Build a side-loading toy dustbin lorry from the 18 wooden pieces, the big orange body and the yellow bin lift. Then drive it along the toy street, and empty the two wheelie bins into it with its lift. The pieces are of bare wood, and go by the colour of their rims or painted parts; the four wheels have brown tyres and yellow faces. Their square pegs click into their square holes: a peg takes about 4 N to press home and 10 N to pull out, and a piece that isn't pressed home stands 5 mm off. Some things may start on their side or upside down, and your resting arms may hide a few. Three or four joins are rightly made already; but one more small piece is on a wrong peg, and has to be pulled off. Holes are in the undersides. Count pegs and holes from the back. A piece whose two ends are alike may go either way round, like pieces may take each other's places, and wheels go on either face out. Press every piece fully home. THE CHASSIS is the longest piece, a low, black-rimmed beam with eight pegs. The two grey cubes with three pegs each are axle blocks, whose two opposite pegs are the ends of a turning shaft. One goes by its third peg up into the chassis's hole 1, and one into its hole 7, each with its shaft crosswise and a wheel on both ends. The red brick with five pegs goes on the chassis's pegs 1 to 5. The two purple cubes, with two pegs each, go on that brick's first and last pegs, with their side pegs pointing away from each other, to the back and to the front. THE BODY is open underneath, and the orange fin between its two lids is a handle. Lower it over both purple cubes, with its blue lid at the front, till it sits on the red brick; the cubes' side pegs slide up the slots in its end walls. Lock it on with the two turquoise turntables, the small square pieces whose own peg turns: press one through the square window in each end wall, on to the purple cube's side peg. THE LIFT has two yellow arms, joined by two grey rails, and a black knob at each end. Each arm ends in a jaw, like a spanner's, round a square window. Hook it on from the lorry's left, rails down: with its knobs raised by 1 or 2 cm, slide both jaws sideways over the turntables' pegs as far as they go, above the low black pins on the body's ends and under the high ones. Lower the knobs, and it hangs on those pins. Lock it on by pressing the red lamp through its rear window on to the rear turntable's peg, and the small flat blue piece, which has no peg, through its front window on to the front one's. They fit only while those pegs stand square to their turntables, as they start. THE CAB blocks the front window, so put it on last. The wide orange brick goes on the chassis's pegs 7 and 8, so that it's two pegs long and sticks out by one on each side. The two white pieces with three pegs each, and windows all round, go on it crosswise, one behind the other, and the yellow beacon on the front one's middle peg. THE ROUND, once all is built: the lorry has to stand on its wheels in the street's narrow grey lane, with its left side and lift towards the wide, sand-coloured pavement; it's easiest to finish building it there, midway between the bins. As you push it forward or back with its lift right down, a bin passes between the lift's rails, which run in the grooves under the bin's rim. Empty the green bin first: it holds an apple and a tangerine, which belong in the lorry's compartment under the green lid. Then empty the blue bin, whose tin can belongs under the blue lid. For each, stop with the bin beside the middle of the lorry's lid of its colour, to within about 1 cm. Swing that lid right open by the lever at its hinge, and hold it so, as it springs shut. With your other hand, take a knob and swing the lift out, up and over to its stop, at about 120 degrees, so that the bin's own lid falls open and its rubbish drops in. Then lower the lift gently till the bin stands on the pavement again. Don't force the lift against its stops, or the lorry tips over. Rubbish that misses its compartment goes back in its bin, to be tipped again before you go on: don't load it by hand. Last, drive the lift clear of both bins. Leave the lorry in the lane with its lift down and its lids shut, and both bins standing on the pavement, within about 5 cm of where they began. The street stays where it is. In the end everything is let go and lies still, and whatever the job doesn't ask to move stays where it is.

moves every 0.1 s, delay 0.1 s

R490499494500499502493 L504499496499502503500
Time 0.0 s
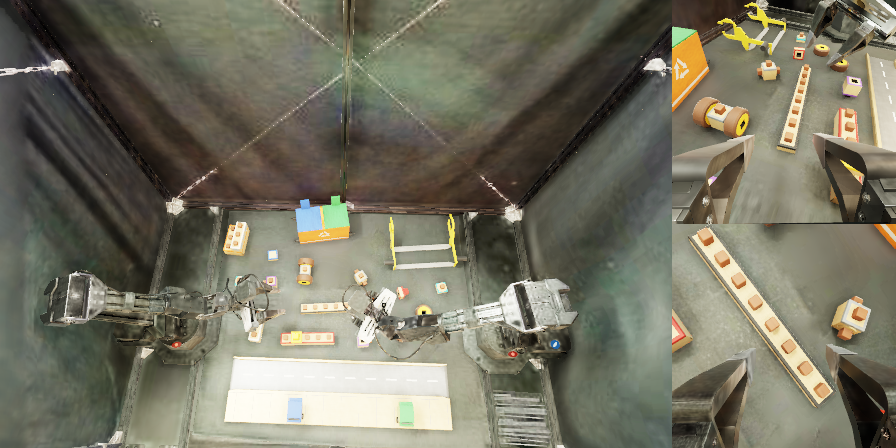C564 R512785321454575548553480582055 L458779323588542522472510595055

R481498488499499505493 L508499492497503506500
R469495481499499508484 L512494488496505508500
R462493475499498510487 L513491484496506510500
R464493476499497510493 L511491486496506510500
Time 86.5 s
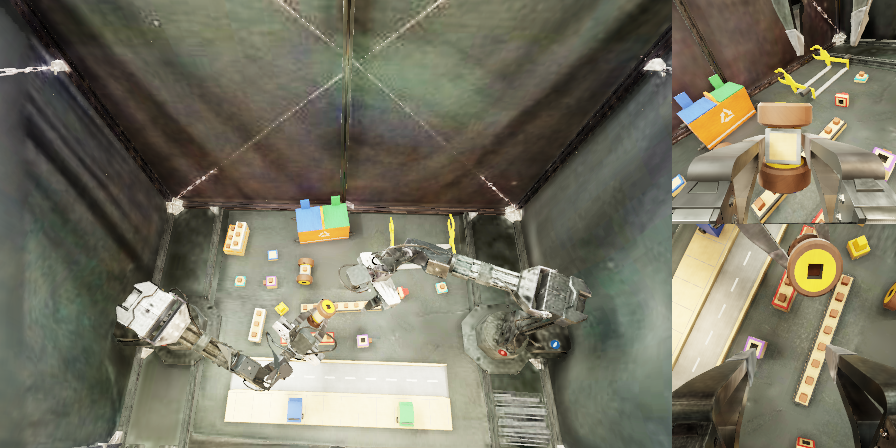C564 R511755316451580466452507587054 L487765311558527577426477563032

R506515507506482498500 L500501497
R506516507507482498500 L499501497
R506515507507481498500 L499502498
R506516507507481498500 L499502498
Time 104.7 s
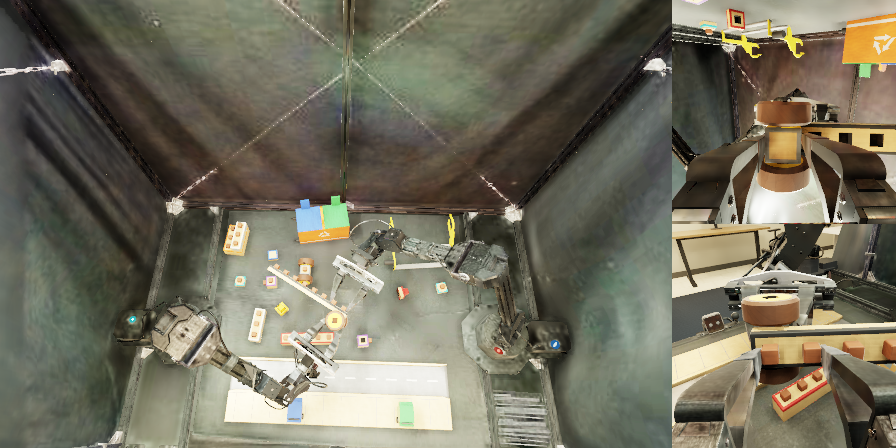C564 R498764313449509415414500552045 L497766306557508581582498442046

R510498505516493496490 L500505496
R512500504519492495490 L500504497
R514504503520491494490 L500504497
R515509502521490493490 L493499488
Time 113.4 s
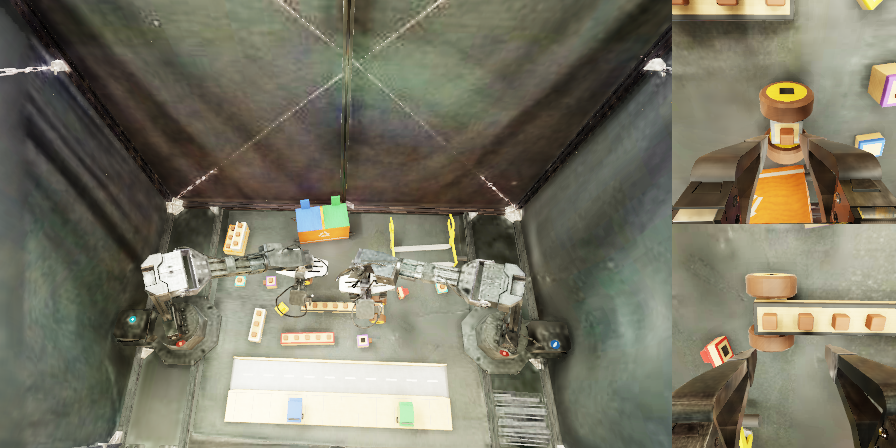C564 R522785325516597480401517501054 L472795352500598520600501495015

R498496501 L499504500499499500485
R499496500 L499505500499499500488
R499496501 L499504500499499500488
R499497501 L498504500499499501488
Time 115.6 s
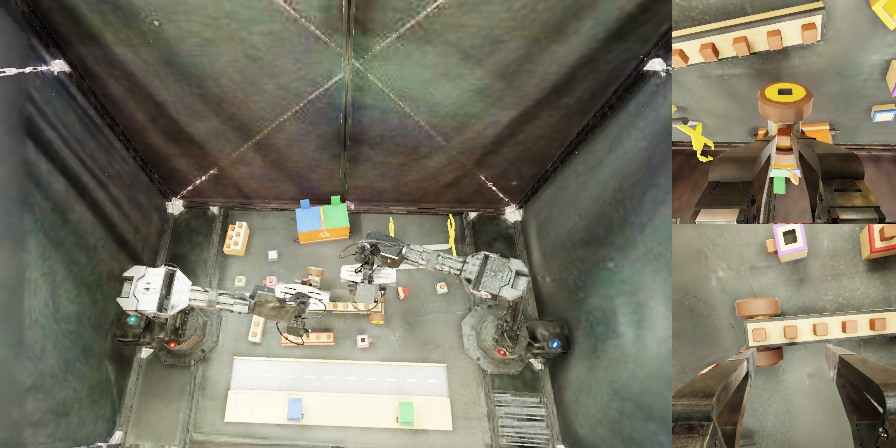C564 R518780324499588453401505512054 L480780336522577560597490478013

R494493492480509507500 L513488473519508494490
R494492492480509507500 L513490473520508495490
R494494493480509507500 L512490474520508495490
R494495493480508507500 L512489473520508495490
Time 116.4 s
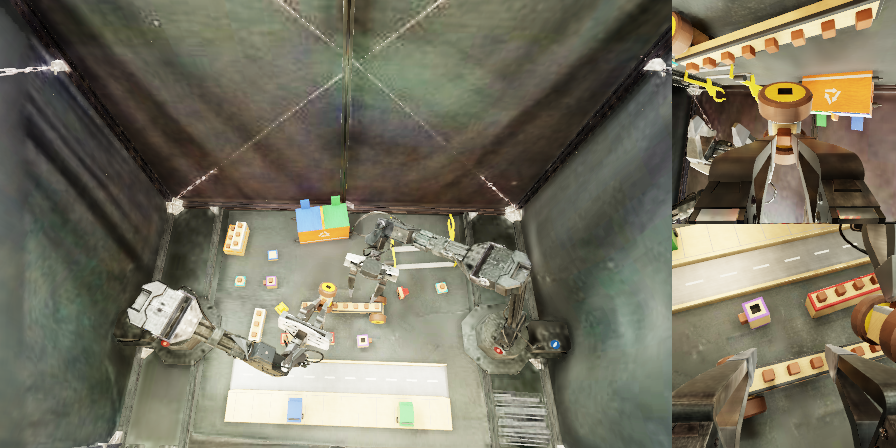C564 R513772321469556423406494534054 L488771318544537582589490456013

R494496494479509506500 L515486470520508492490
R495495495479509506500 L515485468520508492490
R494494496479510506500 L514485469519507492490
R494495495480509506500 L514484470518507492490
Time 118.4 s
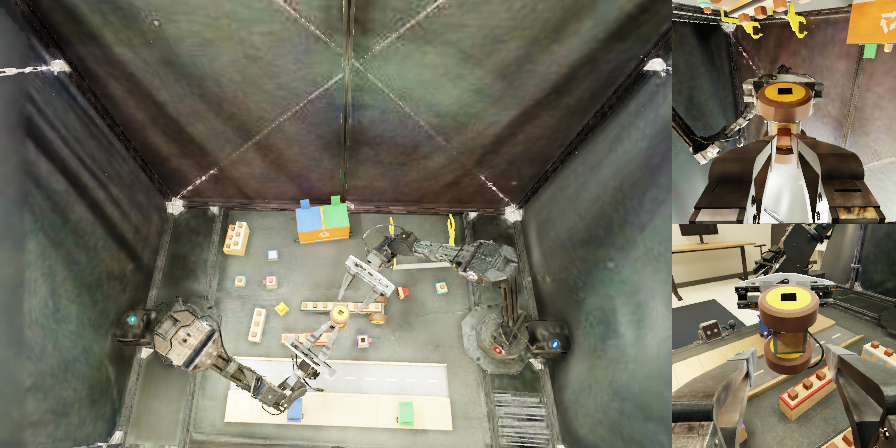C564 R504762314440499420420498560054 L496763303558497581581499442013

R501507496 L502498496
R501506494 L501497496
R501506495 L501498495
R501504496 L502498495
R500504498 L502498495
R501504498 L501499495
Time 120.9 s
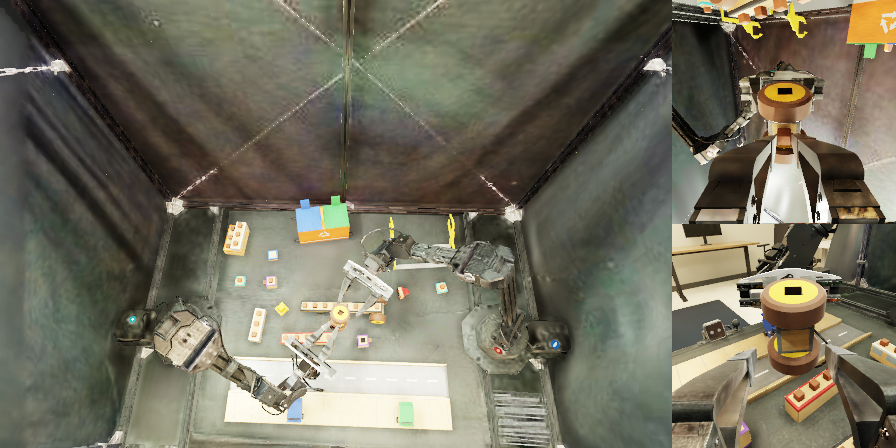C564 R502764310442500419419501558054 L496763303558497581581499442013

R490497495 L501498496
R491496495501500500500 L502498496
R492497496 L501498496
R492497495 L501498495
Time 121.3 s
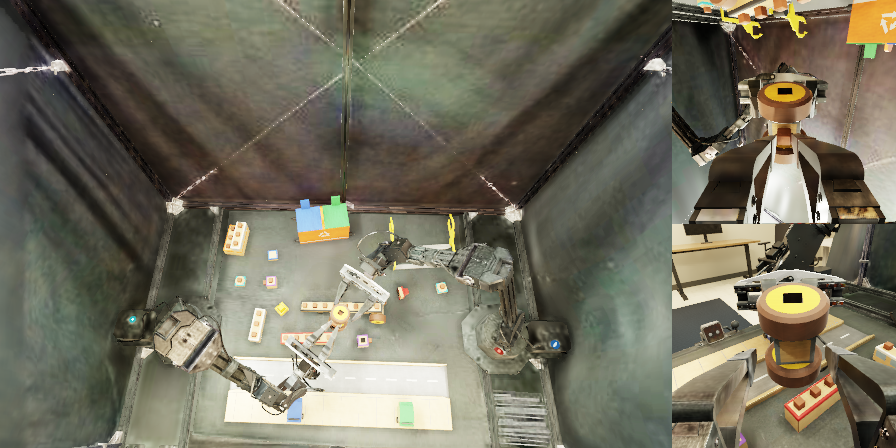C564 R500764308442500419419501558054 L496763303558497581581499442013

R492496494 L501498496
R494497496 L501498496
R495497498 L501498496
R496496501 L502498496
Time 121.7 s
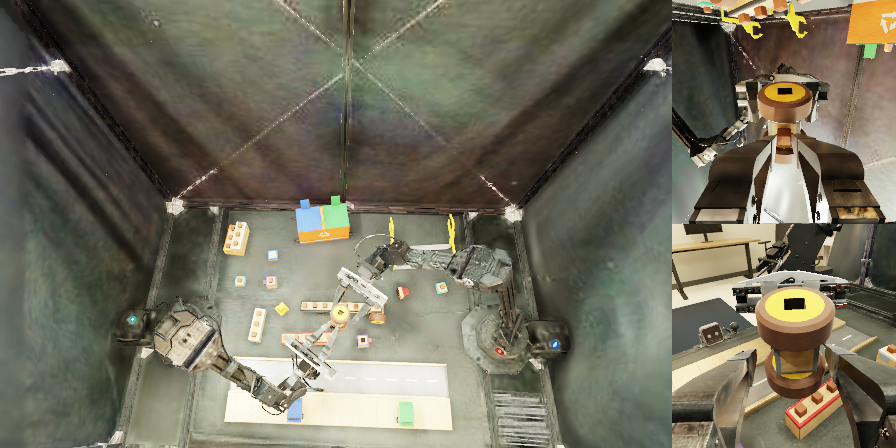C564 R499764306442501419419501558054 L496763303558497581581499442013

R497496502501500500460 L502497495
R497497502500500500460 L501497496
R497496502500500501460 L502498496
R498497501500500501470 L501499497
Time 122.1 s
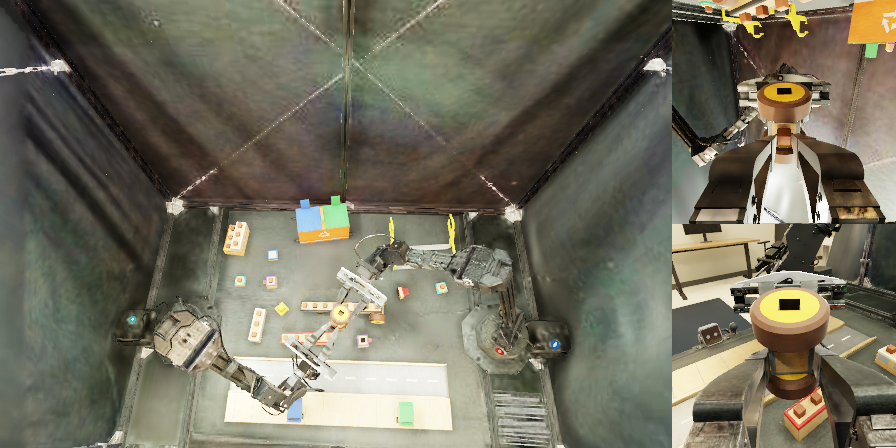C564 R498764306442501419419501558031 L496762303559496581581499441013

R498498502500500500470 L501498497
R498496501501500501470 L501499497
R498497502 L501499496
R498497502 L501498496
R498497502 L501499496
R498497502 L501498496
R498497502 L501499497
R498497502 L501497496
R498497502 L501498497
R498497501 L501499497
R498498502 L501499497
R498497502 L501498496
R498497501 L500499498
R498497502 L501498497
R498497502 L501498497
R498498502 L501498496
R499498502 L501498497
R498497502 L501499497
R498498501 L501499496
R498498502 L501498497
R498498502 L501499497
R498498501 L500499497
R498497501 L501499496
R498498501 L501499496
R498497502 L501498497
R498497501 L501498497
R498497501 L501498497
R508497502 L501499497500500499516
R517497502 L501498496500501499516
R522497501 L501499496500501499513
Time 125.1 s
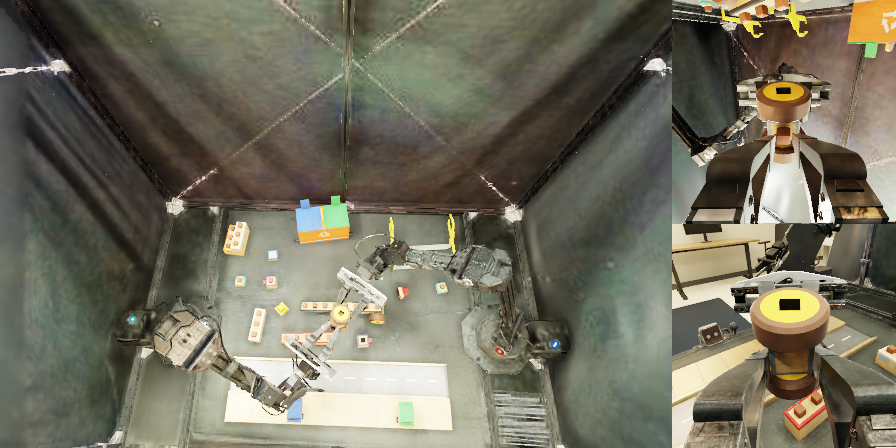C564 R500765306442501418418502558031 L496762303559496581581499441026

R523494503 L501499497
R516494502 L500499498
R508494502 L500499498
R503495502 L492501488
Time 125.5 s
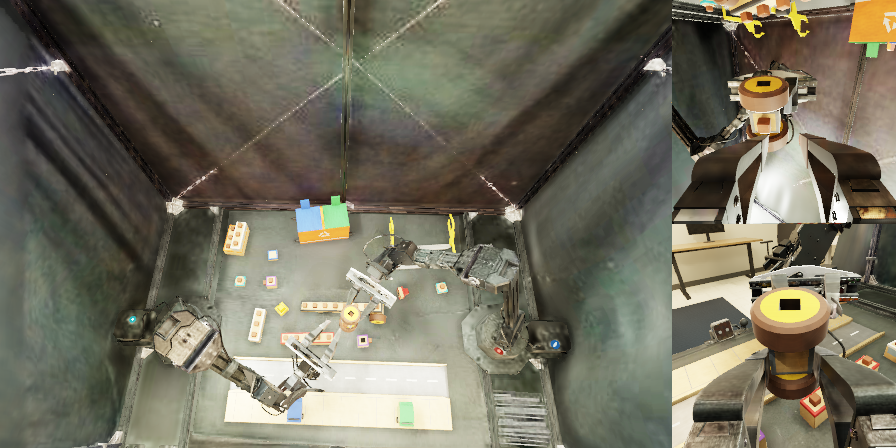C564 R505765306442501418418502558031 L496762303559496581581499441028

R502495502 L485502479500500500500
R502494502 L478504477498499502500
R502495501 L476504479497498503500
R502494501 L478509500494493507500
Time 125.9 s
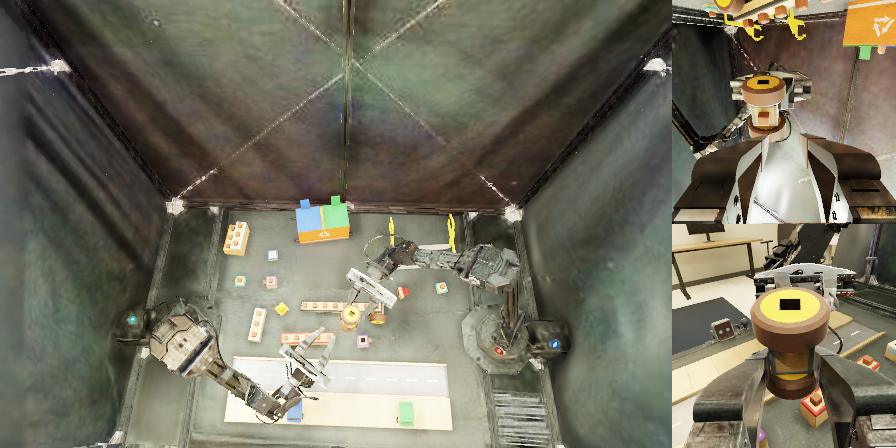C564 R505765306442501418418502558031 L490764296558499582582499442028

R502495502 L480512518491489511500
R502495501 L482515529488487512500
R502495502 L483515533487487513500
R501496502 L483517533487487513500
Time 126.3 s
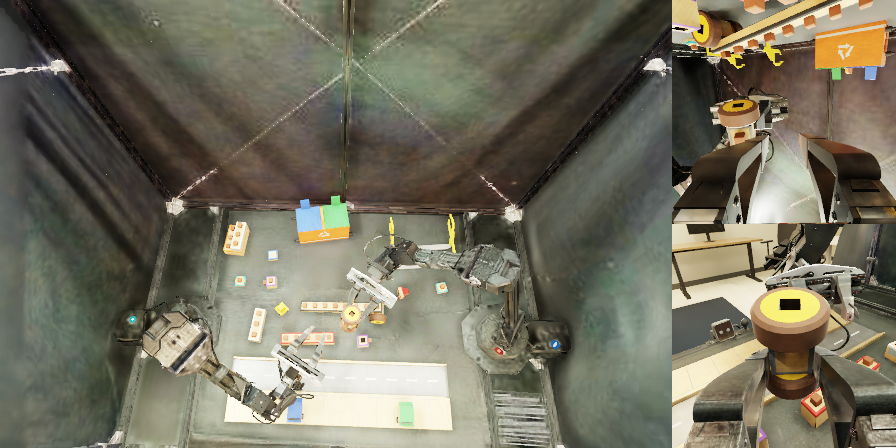C564 R506765306442501418418501558031 L484770303545517587588506453028

R502497502 L483517532487487513500
R501496501 L484516529488488513500
R501496501 L484516530487487512500
R501496502 L485516526486488511500
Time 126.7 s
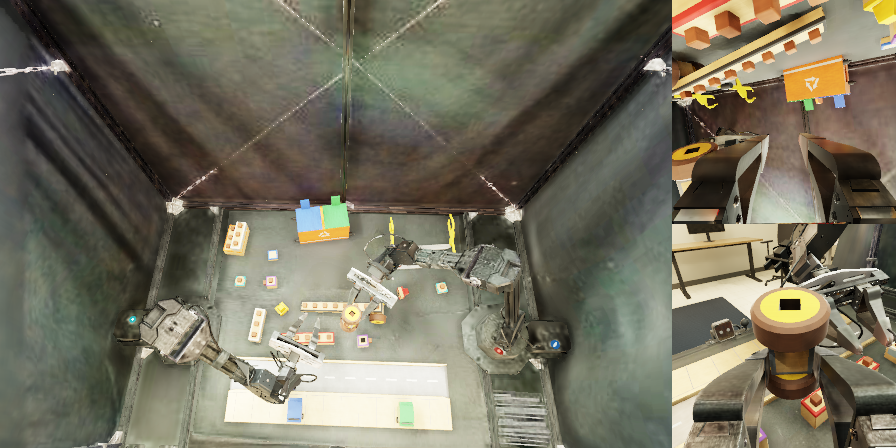C564 R506764306442501418418501558031 L478776313527537589593515465028

R501497502 L484516526486488512500
R501497502 L486515520484489509505
R501497501 L487513515482490507505
R500498501 L488513509480491505509
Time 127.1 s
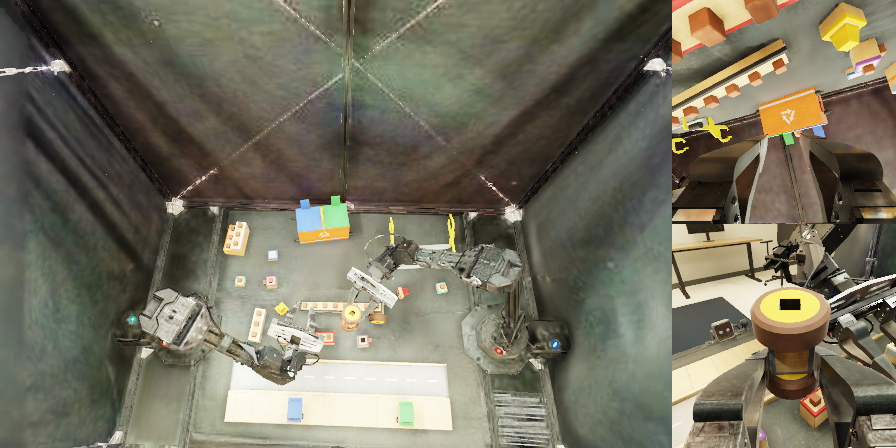C564 R506764306442501418418501558031 L472783321509555583594523475032

R501498501 L490511505479492503507
R500498502 L489512504479492503509
R501498502 L489512503479492502506
R500497500 L489512502479492502509
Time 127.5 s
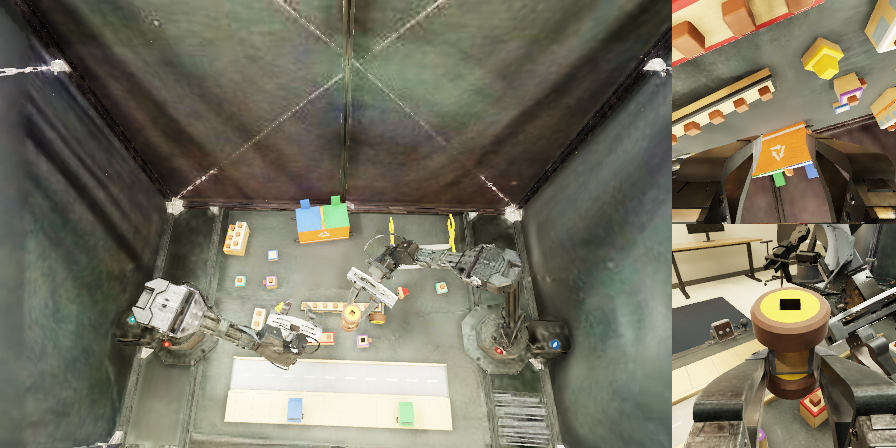C564 R506764306442501418418501558031 L468787323498575567595522478043

R500498501 L490512502479492502507
R500498501 L492509503479493500508
L495507501478493498505
R500498501 L501501501479493494500
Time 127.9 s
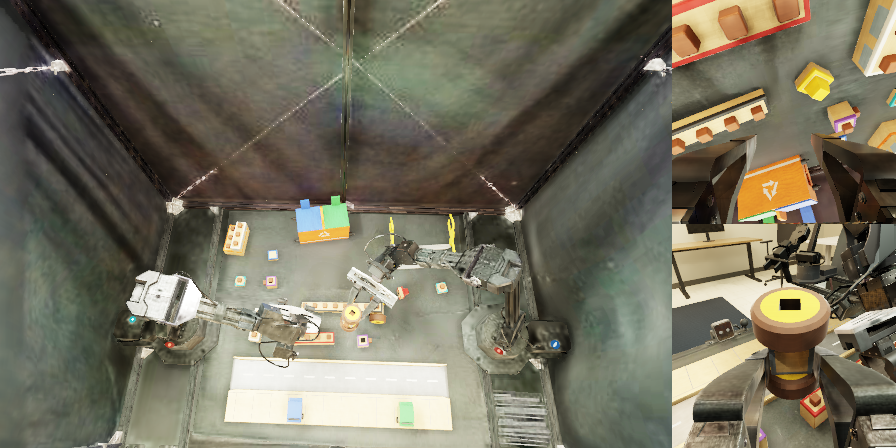C564 R506764306442501418418501558031 L465791323493589545596518480053

R500497500 L506497500480493491500
R500498500 L510494500481494489500
L512492499481494488500
L513491499481494487500
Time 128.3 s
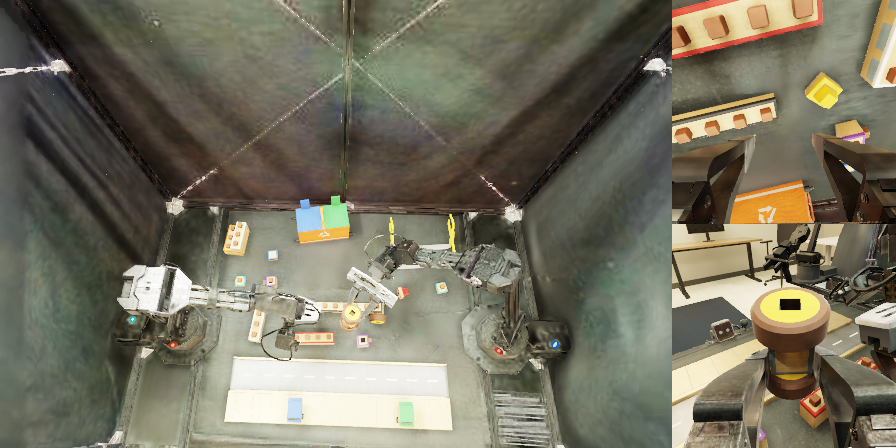C564 R506764306442501418418501558031 L468790324500597523599503485053

L514490500482494486500
L514493499483494487500
L513497499484494488500
L509503499489496493500
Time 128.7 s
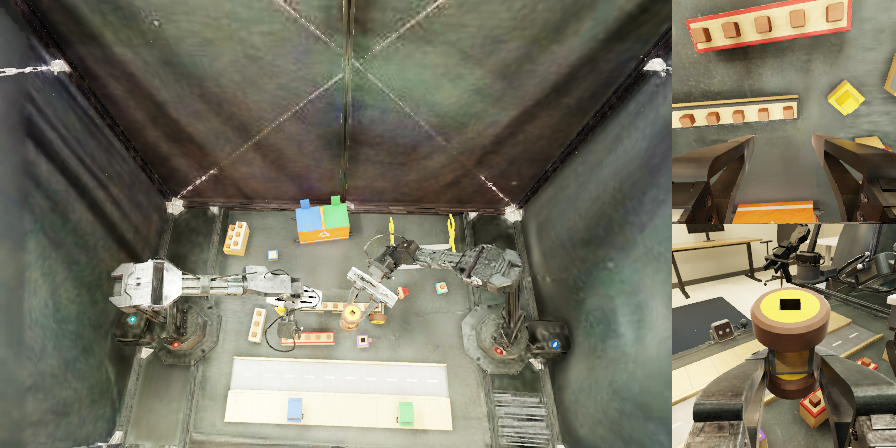C564 R506764306442501418418500558031 L473787324515599503599486491053

L505507499494497496500
L504510497497498499500
L502512498
L502512498
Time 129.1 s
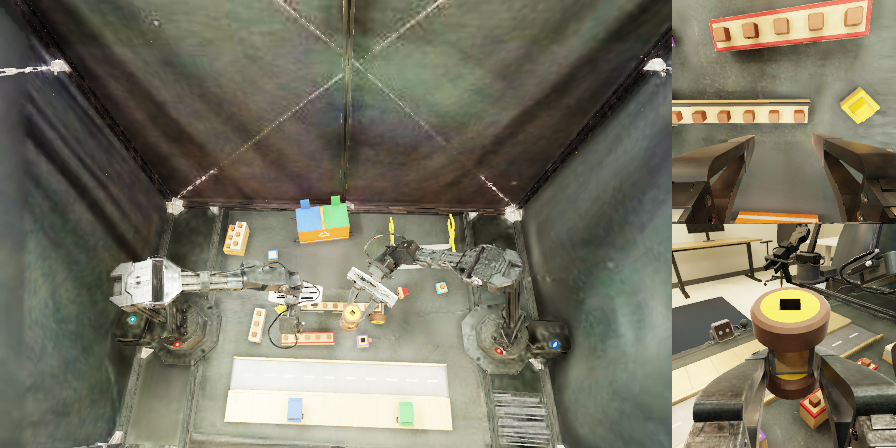C564 R506764306442501418418500558031 L474788324518598499598482494053

L501513498497499501500
L501512498
L500509499
L500506500
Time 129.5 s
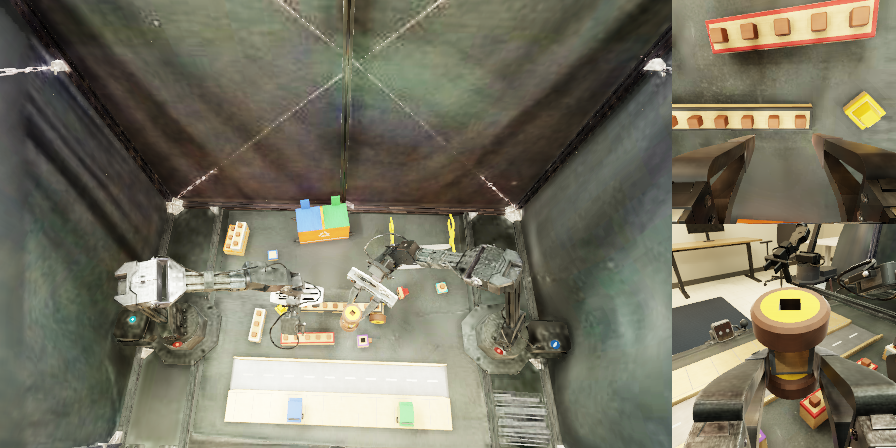C564 R506764306442501418418500558031 L475791324518598498598482494053

L500505500
L499505500
L500506499
L500504500
L499505500
L499505499
L500504500
L500504499
L500505499
L499504499
L499505499
L500504499
L500504499
L499505499
L499505500
L499505499
L499505498
L500504500
L499504499
L500504500
L499505499
L500504499
L500504499
R499490501 L501503499
R498480501 L499505499
R498470501 L501511500
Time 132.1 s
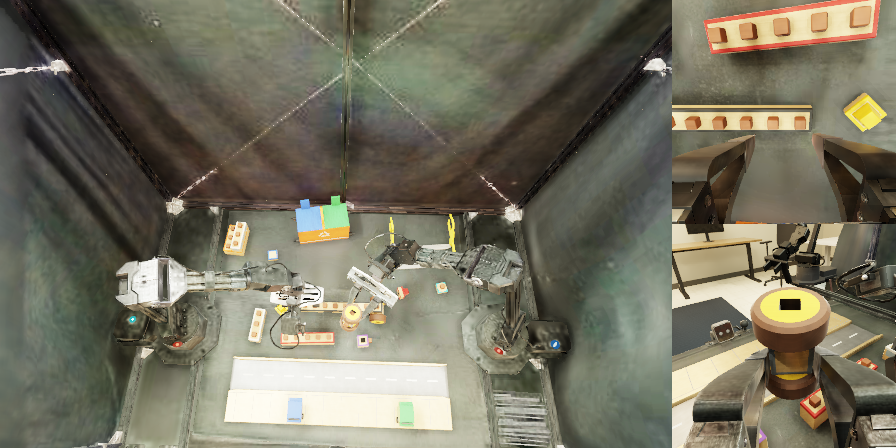C564 R506762306442501419419501558031 L475792323518598497598482495053

R497463502 L502518502500499501500
R498465502 L503520501
R498469502 L503518500
R498480502 L503516499
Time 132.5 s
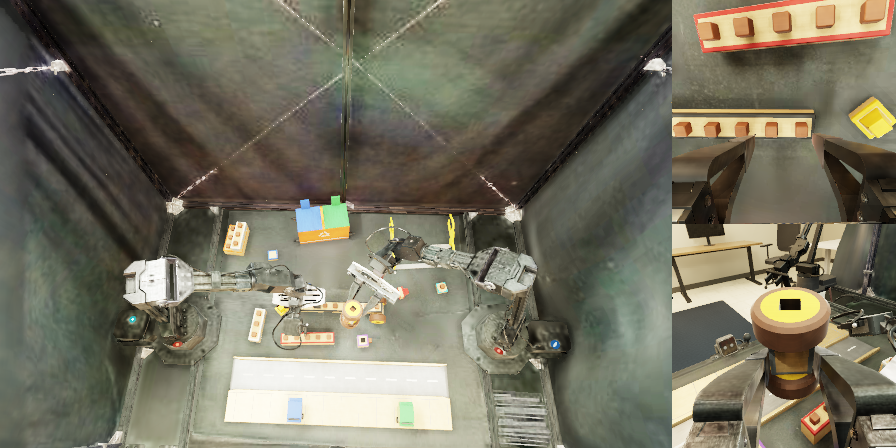C564 R506751306442500418419501558031 L476797324517598498598483495053

R498490503 L503515498
R498495503 L503514499
R498496502 L502515499
R498495502 L501510498
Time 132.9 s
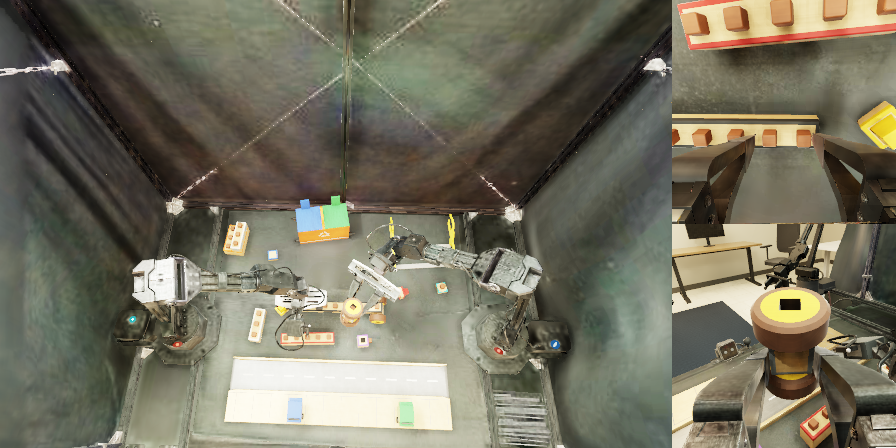C564 R506749306442500419419501558031 L477801324517598498598482496054

R498496502 L500508498
R498496502 L499508499
R498496502 L500507498
R498496502 L500507498500500501460
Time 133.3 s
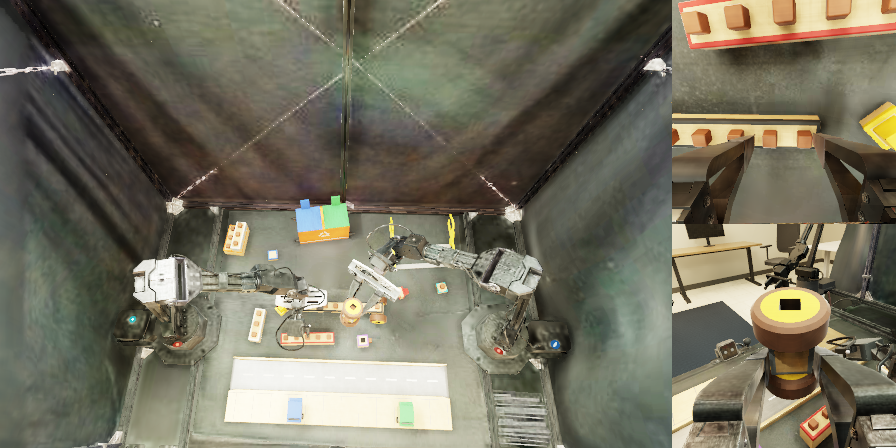C564 R506749306442500419419501558031 L477801324518598498598482496054

R498498501 L499508498500501501460
R498497501 L500506498500501501460
R498496501 L500506498500501501460
R499497501 L499506498500501501460
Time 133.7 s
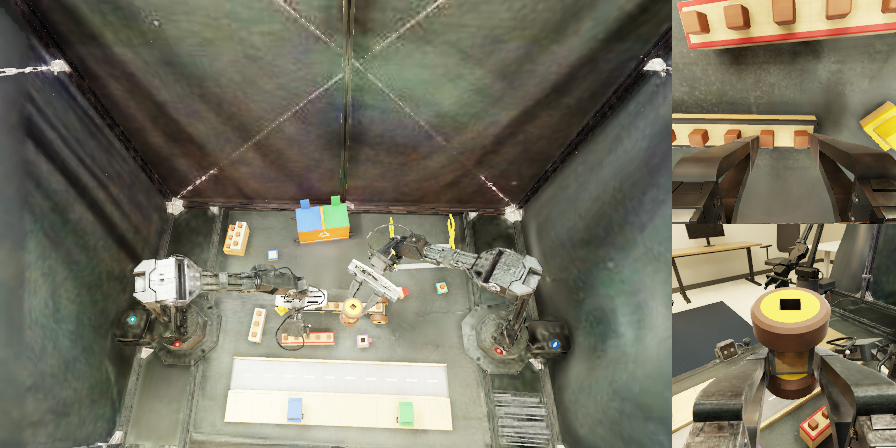C564 R506749306442500419419501558031 L477801324518598498598482496045

R498496501 L499506498
R498497502 L499506497
R498496502 L499507497
R498496502 L499507498
R498496502 L500506498
R498496501 L499506498
R498496502 L501492498500500500490
R498496501 L504477498501500499490
R498496502 L501469492506501497490
R498496502 L502464485511503493490
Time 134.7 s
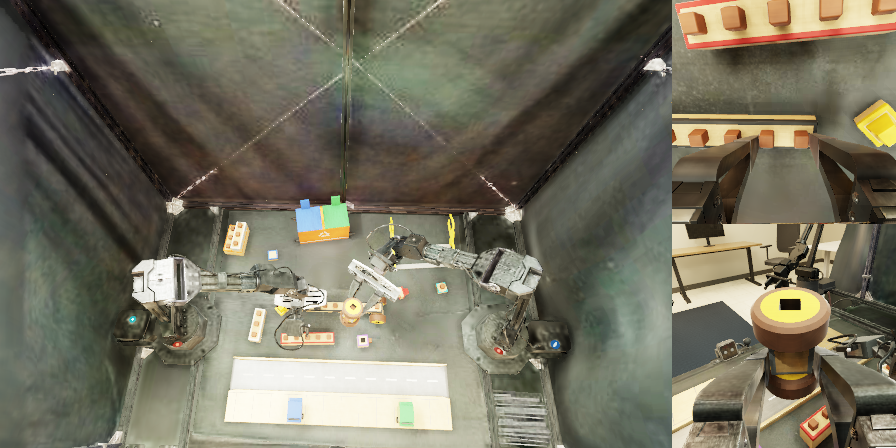C564 R506749306442500419419501558031 L475798324516599500599484496045

R498497501 L503466475515505491490
R498496502 L501471471518506490490
R498496502 L502472470519507489490
R498497502 L502472472520507489490
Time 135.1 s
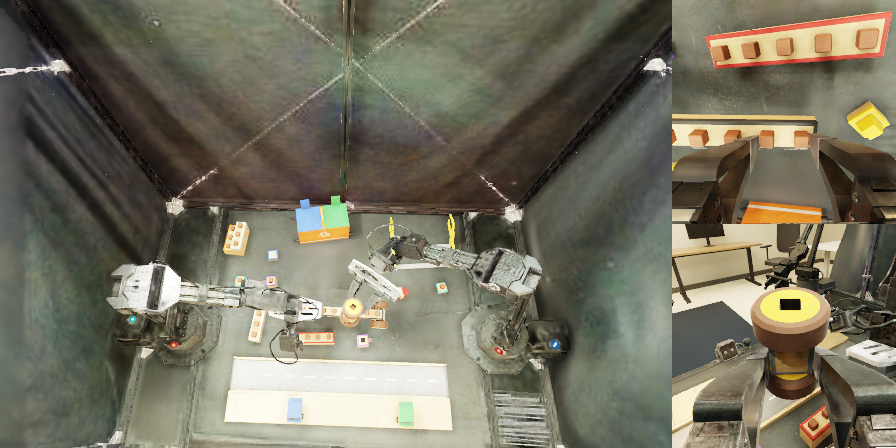C564 R506749306442500419419501558031 L475788316526595519596476488045

R498497501 L501473473520507489490
R498496501 L502472473520507489490
R498496501 L501472473521507490490
R498497501 L501472473521507490490
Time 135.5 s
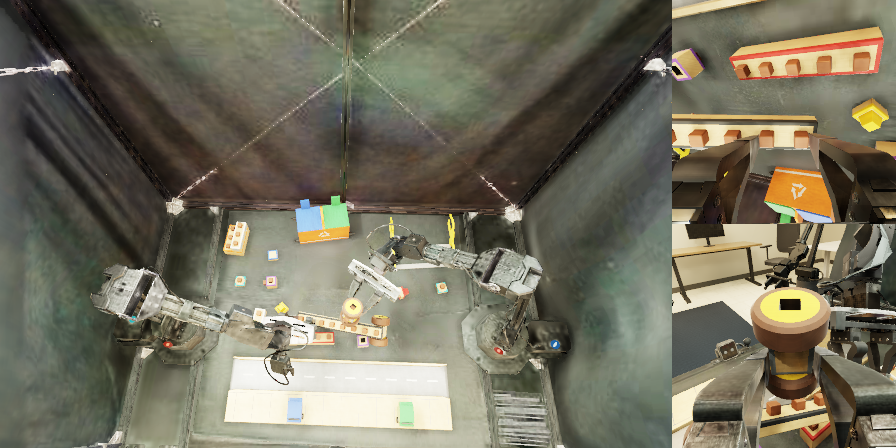C564 R506749306442500419419501558031 L475780307538584539592470476045

R498496502 L502471471521507489490
R498496502 L504469470520506488490
R498496501 L503471470520506489490
R498496501 L504470469520506489490
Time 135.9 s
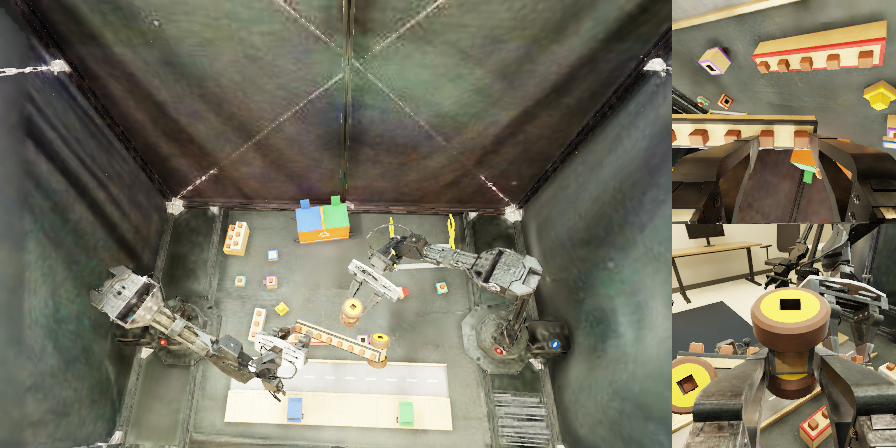C564 R506749306442500419419501558031 L474772298549567555587468461045

R498496502 L504470469519505488490
R498498501 L503469468519505488490
R491507494497500498490 L503469468519505488490
R484515488494499496490 L503471469518505488490
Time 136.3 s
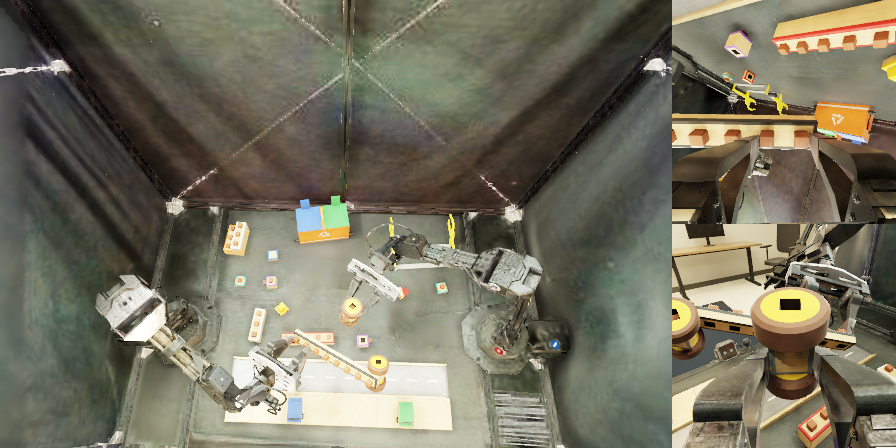C564 R505748307441500419419501559031 L474763289559547566581470449045

R477523480491497493490 L503477477513504490490
R473527477489496492490 L504482484509503492490
R473526478489497492490 L505486489506502493490
R482518487493498495490 L505488492503502494490
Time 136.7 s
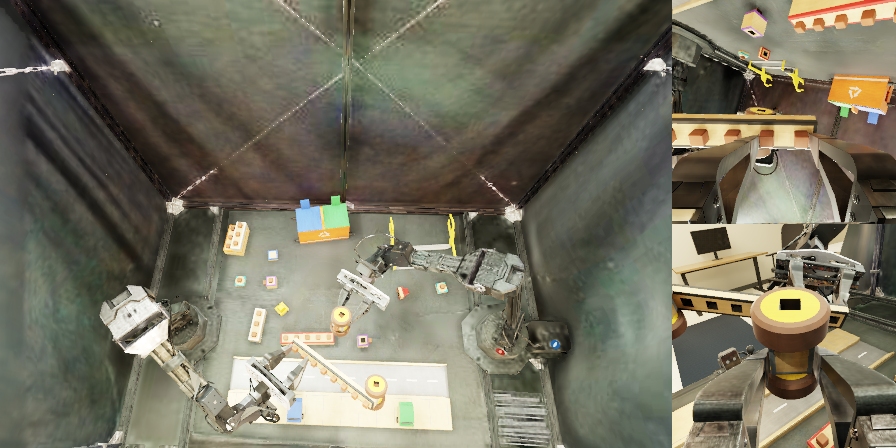C564 R497756300444495417418514555031 L474759284564533570577473442045

R484514488494499496490 L504492493501501495490
R483512489494499496490 L503493493499501496490
R484512486495499496490 L503493494499501496490
R486510485496498497490 L503493494499501497490
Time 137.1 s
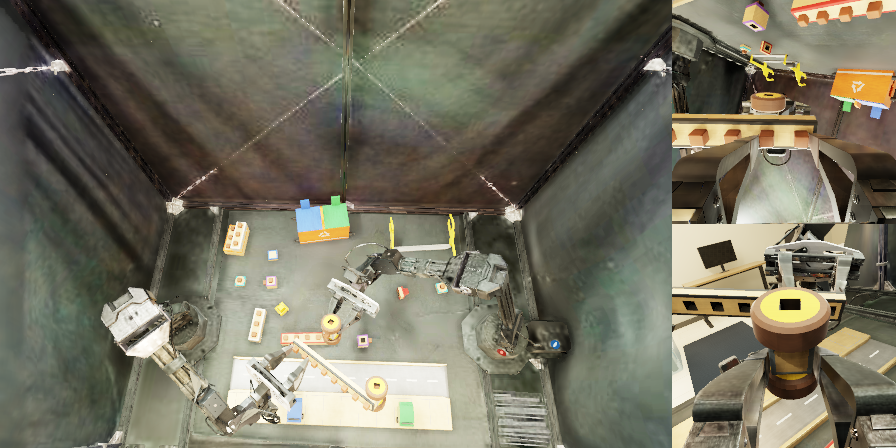C564 R492760296445492417418521553031 L474758284564531570577473442045

R490508489497498498490 L503493494499501497490
R491506493 L503493494499501497490
R493504493 L503493494499501497490
R493502490 L502494494499502497490
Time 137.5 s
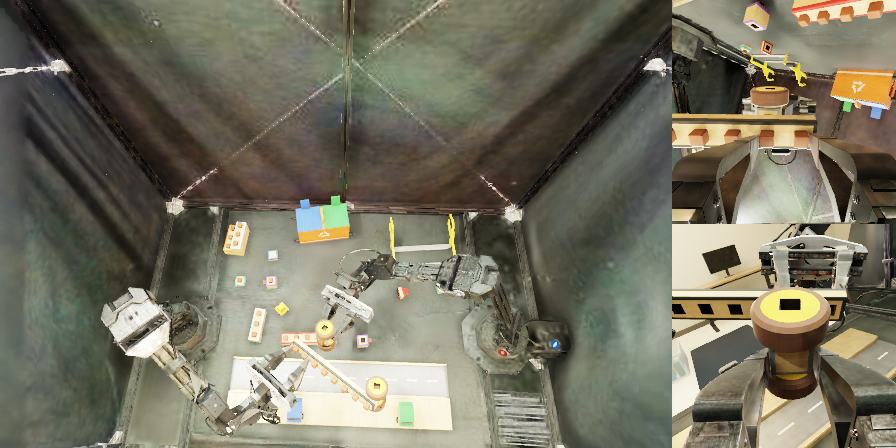C564 R489761293445491417418524552031 L475758284564531570577472442045

R493501491 L503494494500502497490
R494503490499499498490 L502494494499501497490
R493503492 L502494495500501497490
R495503493 L502494495500501497490
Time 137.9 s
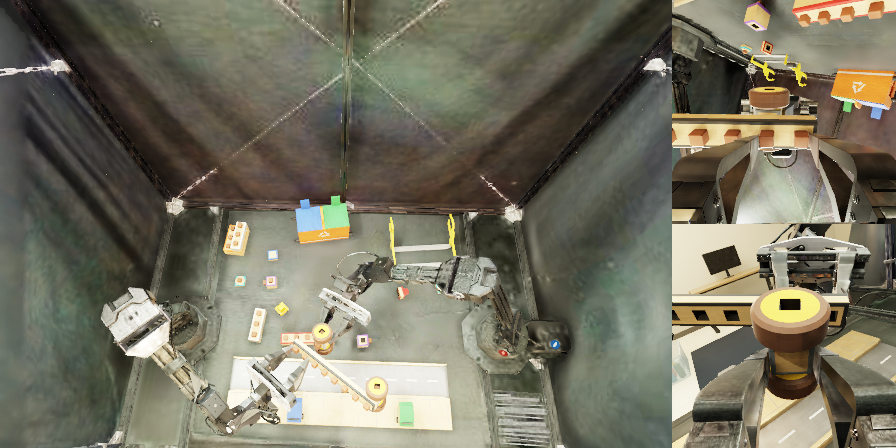C564 R487760291445491417418525551031 L475758284564531570577472442045

R496503495 L502494495500501497490
R498503498 L502494494499501497490
R498503498 L502494494499501497490
R498503499 L502494494499502497490
R498504498 L502495494500502497490
R498503498 L502495494500501497490
R499503497 L502494494499501497490
R499503498 L502494496500501497490
R498503497 L502495495499501497490
R498501498 L502494495499501497490
R499502498 L502494495500501497490
R499502498 L502495495500501497490
R499503497 L502495494499501497490
R499503498 L503495494499502497490
R499502498 L502494494499502497490
R499503497 L503494495499501497490
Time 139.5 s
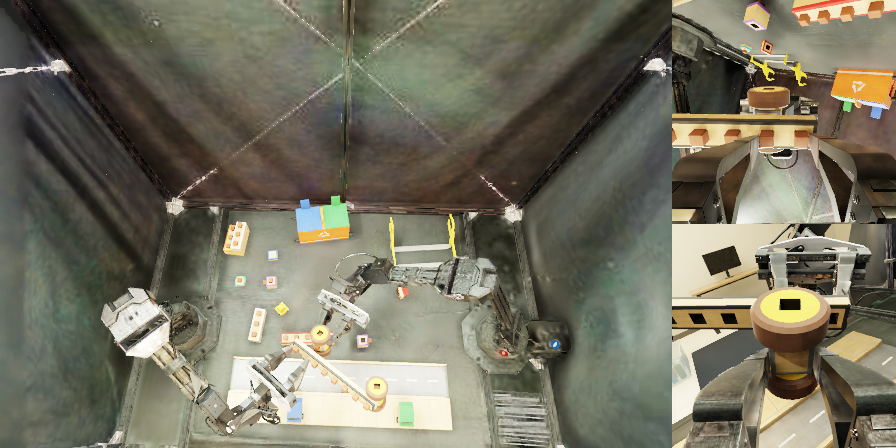C564 R487760290445491417418525551031 L475758284564531570576473442045

R499504497 L502494495500501497490
R499504497 L502494495499501497490
R499503497 L502494495499501497490
R499503498 L502494495500501497490
R498503498 L502494495499501497490
R499504497 L502493495499501497490
R499504498 L502494495500501497490
R499504497 L502494495499501497490
R499503497 L502494495499501497490
R499503499 L504490496499502496490
R499503498 L505485498497502495490
R499503498 L505488501498501496490
R499502498 L505491504499501496490
R499502498 L505493505499500497490
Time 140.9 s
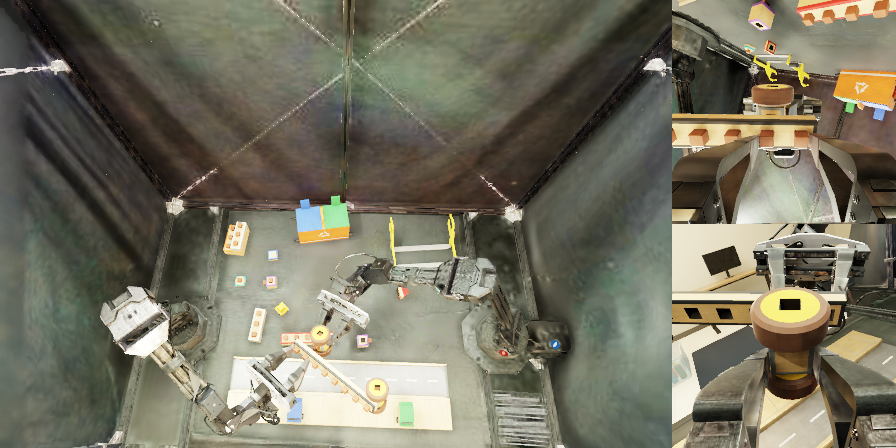C564 R487761290445491417418525551031 L475757284566531569575471441045

R500502497 L505493506499500497490
R499500495 L504494507500500497490
R500500494500499500490 L505494509500499497490
R499500498500500501490 L506492504500500497490
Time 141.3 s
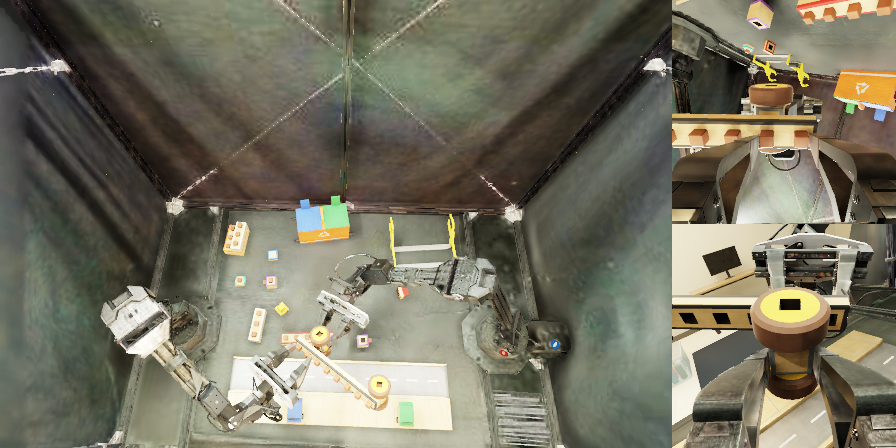C564 R487761289445491417418526551031 L476758285565531569576471441045

R497499504499502501490 L508491501500501496490
R496498506 L511491499500501496490
R496498507500502501490 L512491497500501496490
R497495507 L510494496499501497490
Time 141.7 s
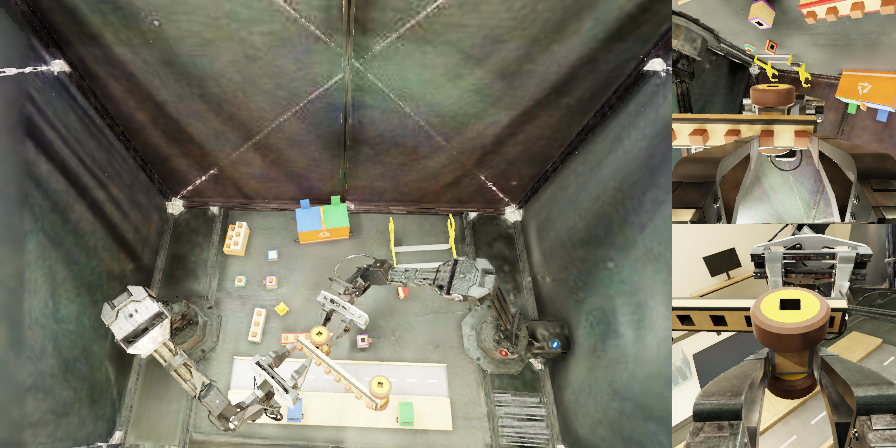C564 R487761290446490417418526551031 L477757285566531568575471441045

R496493507500503502490 L508496497
R497493503500502502490 L505499501499500498490
R498492499500501502490 L502502503499499499490
R497492501 L503501504
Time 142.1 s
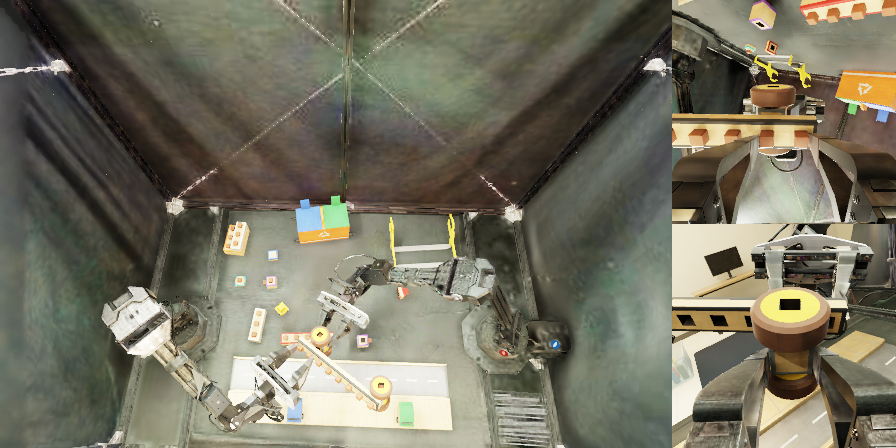C564 R487761290446491417418526551031 L477758285566532568575471441045

R497492503 L505499503
R499497501 L505496503503496497490
R500500498500500500490 L505493503504491496490
R501500493500499500490 L507493506505489496490
